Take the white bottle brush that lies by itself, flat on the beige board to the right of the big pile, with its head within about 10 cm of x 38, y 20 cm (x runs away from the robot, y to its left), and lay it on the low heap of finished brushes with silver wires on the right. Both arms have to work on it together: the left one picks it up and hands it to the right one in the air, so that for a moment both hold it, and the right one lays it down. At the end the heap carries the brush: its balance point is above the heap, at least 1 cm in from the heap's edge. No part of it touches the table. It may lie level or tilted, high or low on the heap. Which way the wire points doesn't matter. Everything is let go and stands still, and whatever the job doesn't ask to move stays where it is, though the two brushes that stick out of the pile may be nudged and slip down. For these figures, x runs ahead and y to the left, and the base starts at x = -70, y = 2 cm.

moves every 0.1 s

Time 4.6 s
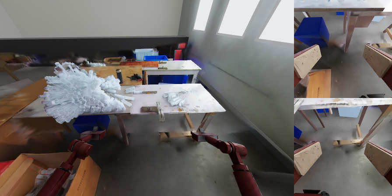C537 R600681362497567574600504500074e605643237 L403680367502567574600498498074e394642242 E500538

R488492496497505504500 L504493497498507503500
R476485492494510508500 L506482496496513506500
R472483491494511508500 L506479496495514506500
R471482492494510508500 L506479496495514506500
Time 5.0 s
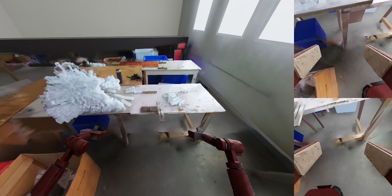C537 R591676358500573568598514485074e594643240 L406675364510573568598506479074e387640246 E500538

R472482492494510508500 L506479497495514507495
R472482492494511508500 L507479497495514507495
R471482492494511509500 L506478496495514506495
R471482492494511509500 L506479496495514506500
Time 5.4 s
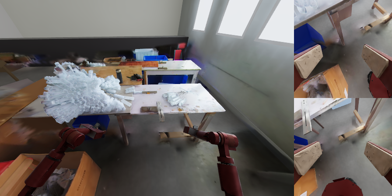C537 R579667354502579561591524466074e580640245 L410668361517580558589513456068e381635254 E500538

R471482492494510509500 L506479496495514506500
R472481492494510508500 L506478496495514507500
R470482492493510508500e483489517 L507478497495514507495
R471482492493510509500e489490518 L507479497496514506495
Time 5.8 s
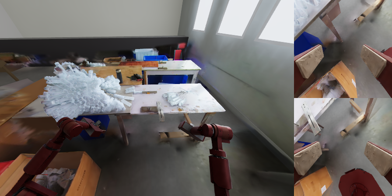C537 R567659351500585553580532449074e570635251 L414660358520586547575517436065e377629264 E500538

R472481492494510508500 L507478496496515506500
R471481492494510508500 L506478496495514507500
R470481492494510509495e490488517 L507477497495514506495
R471481492494511508495e496489518 L507478497495514506495
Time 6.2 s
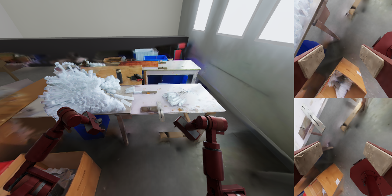C537 R556651347498589545564536432070e563630257 L417652356521591535556518419061e377621274 E500538

R473482492494510508500 L507479496495514507500
R471481492494510508500 L507478496495515507500
R470481492494510508500 L508478496496515506495
R471481492494510509500e495487517 L508478496496514506495
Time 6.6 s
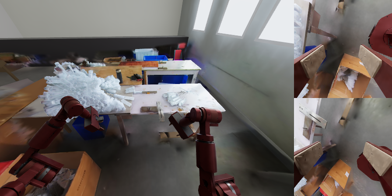C537 R545644344494592539550536421070e557624262 L420645353518595524536516408058e379614283 E500538

R471481491494510509500e500488518 L507479496495514507500
R473481492494510508500 L507479496495514506500
R471481492494510508500 L508478496495514506495
R470481492494510508500e490484511 L508478496495515507495
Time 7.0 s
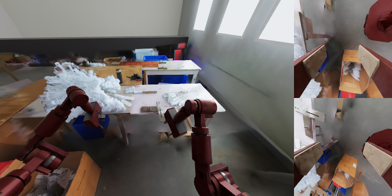C537 R532635339487594531527534410070e553617268 L424637350511599510510509401054e384603292 E500538

R470480491494510509500e497486514 L508478496496515507500
R472480492494509508500 L508479496496514506500
R471481491494509508500 L508479496495514506495
R471481491494510508500 L507479496495514507495
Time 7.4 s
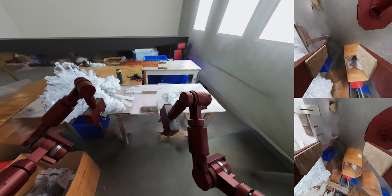C537 R520626336479595525507527404070e551612273 L428629348502600501486501401050e390594298 E500538

R484489496497505505500e503493510 L504486498498508504500
R496498500 L501494501
L500497501
L500498501
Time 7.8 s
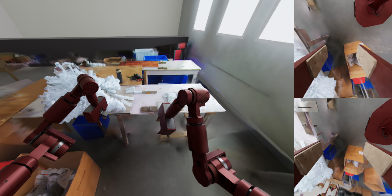C537 R517624335477594525504526404070e552610275 L429626347499600500481500402050e392591300 E500538

L499498501
L499498501
hold
B505500500
B510499500
B515498500
B518497500
B519497500
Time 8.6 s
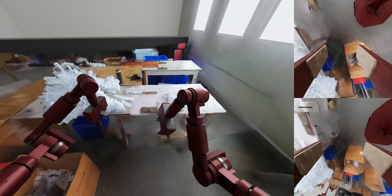C537 R517624335477594524504526403070e552610275 L429626347499600500481500402050e392591300 E500538

B518497500
B518497500
B518496500
B518496500
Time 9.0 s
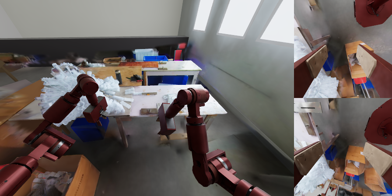C537 R517624335477594524504526403070e552610275 L429626347499600500481500402050e392591300 E500538

B519496500
B519496500
B519497500
B519497500
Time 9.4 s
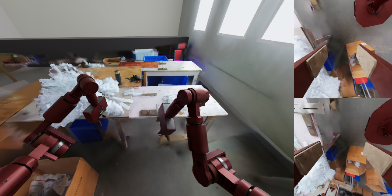C537 R517624335477594524504526403070e552610275 L429626347499600500481500402050e392591300 E500538

B518497500
B518496500
B518496500
B518496500
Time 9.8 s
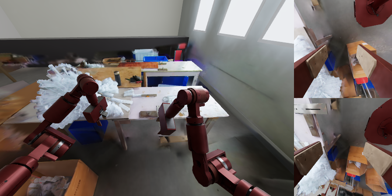C537 R517624335477594524504526403070e552610275 L429626347499600500481500402050e392591300 E500538

B519496500
B519496500
B519497500
B519497500
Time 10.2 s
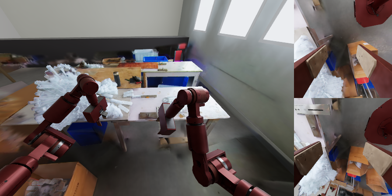C537 R517624335477594524504526403070e552610275 L429626347499600500481500402050e392591300 E500538

B519497500
B518496500
B518496500
B518496500
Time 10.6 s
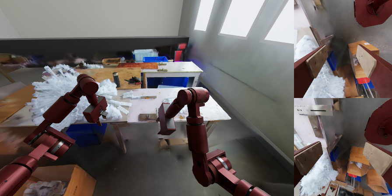C537 R517624335477594524504526403070e552610275 L429626347499600500481500402050e392591300 E500538

B518496500
B519497500
B519497500
B519497500
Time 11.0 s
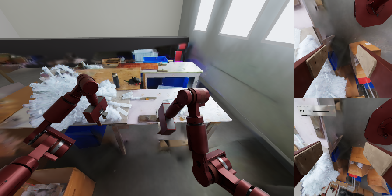C537 R517624335477594524504526403070e552610275 L429626347499600500481500402050e392591300 E500538

B519496500
B518496500
B518496500
B518496500
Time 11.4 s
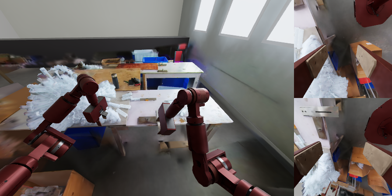C537 R517624335477594524504526403070e552610275 L429626347499600500481500402050e392591300 E500538

B519497500
B519497500
B519497500
B519496500
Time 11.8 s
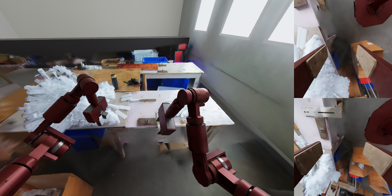C537 R517624335477594524504526403070e552610275 L429626347499600500481500402050e392591300 E500538

B518496500
B518496500
B518496500
B518496500
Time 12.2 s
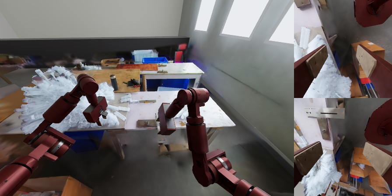C537 R517624335477594524504526403070e552610275 L429626347499600500481500402050e392591300 E500538

B519497500
B519497500
B519497500
B519496500
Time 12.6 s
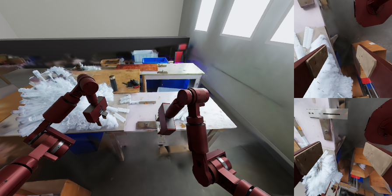C537 R517624335477594524504526403070e552610275 L429626347499600500481500402050e392591300 E500538

B518496500
B518496500
B518496500
B518497500
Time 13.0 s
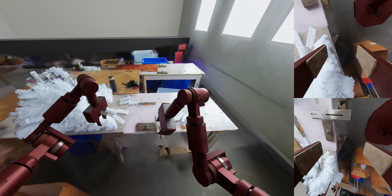C537 R517624335477594524504526403070e552610275 L429626347499600500481500402050e392591300 E500538

B519497500
B519497500
B519496500
B519496500
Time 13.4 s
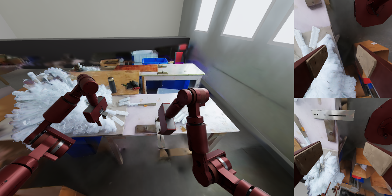C537 R517624335477594524504526403070e552610275 L429626347499600500481500402050e392591300 E500538

B519496500
B518496500
B518497500
B518497500
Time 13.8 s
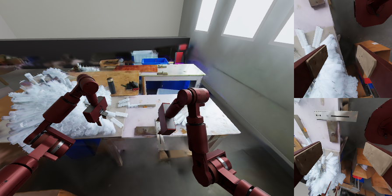C537 R517624335477594524504526403070e552610275 L429626347499600500481500402050e392591300 E500538

B518497500
B519496500
B519496500
B519496500
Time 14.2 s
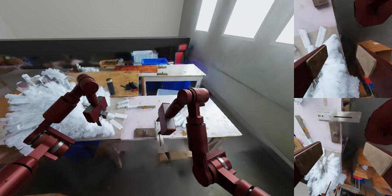C537 R517624335477594524504526403070e552610275 L429626347499600500481500402050e392591300 E500538

B519496500
B518496500
B518497500
B518497500
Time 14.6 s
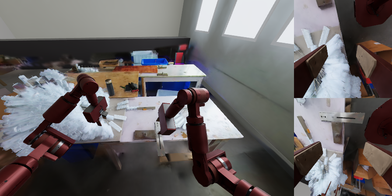C537 R517624335477594524504526403070e552610275 L429626347499600500481500402050e392591300 E500538

B518497500
B519496500
B519496500
B519496500
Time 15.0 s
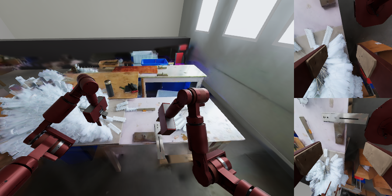C537 R517624335477594524504526403070e552610275 L429626347499600500481500402050e392591300 E500538

B519496500
B518497500
B518497500
B518497500
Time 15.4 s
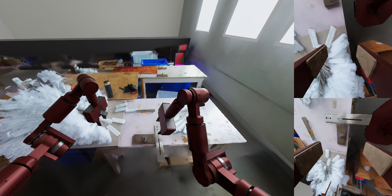C537 R517624335477594524504526403070e552610275 L429626347499600500481500402050e392591300 E500538

B519496500
B519496500
B519496500
B519496500
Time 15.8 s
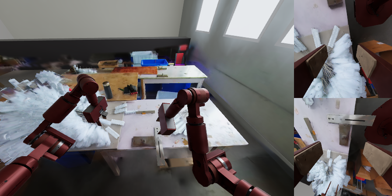C537 R517624335477594524504526403070e552610275 L429626347499600500481500402050e392591300 E500538

B519496500
B518497500
B518497500
B518497500
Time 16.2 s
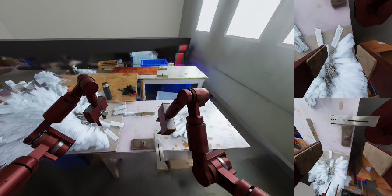C537 R517624335477594524504526403070e552610275 L429626347499600500481500402050e392591300 E500538

B518496500
B519496500
B519496500
B519496500
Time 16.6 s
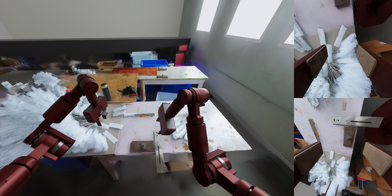C537 R517624335477594524504526403070e552610275 L429626347499600500481500402050e392591300 E500538

B519497500
B518497500
B518497500
B518496500
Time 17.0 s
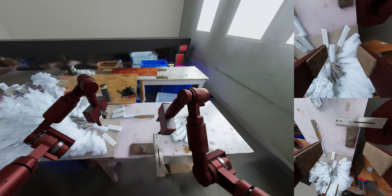C537 R517624335477594524504526403070e552610275 L429626347499600500481500402050e392591300 E500538

B519496500
B519496500
B519496500
B519497500
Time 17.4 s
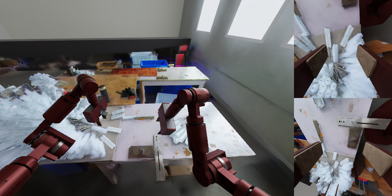C537 R517624335477594524504526403070e552610275 L429626347499600500481500402050e392591300 E500538

B518497500
B518497500
B518496500
B519496500
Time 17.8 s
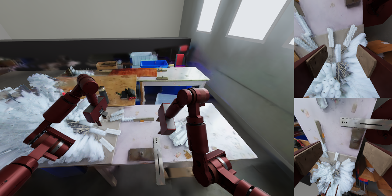C537 R517624335477594524504526403070e552610275 L429626347499600500481500402049e392591300 E500538

B519496500
B519496500
B519497501
B518497500
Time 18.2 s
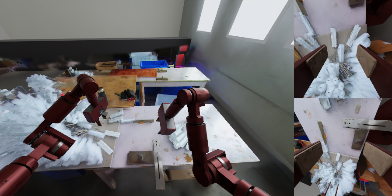C537 R517624335477594524504526403070e552610275 L429626347499600500481500402049e392591300 E500538

B518497500
B518496500
B518496500
B519496500
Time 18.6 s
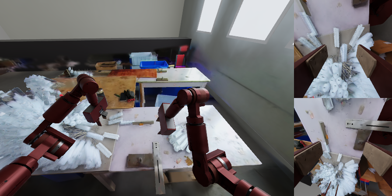C537 R517624335477594524504526403070e552610275 L429626347499600500481500402049e392591300 E500538

B519496500
B519496500
B519497500
B518497500
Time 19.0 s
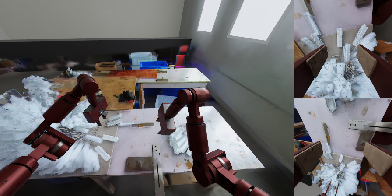C537 R517624335477594524504526403070e552610275 L429626347499600500481500402049e392591300 E500538

B518497500
B518496500
B514497500
B509498500
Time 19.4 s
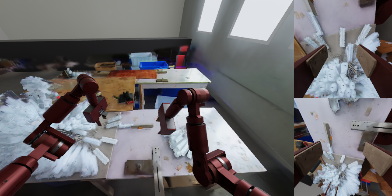C537 R517624335477594524504526403070e552610275 L429626347499600500481500402049e392591300 E500538

hold
hold
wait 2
L500513503500500499500e500508497
L498548509499499497500e501527488
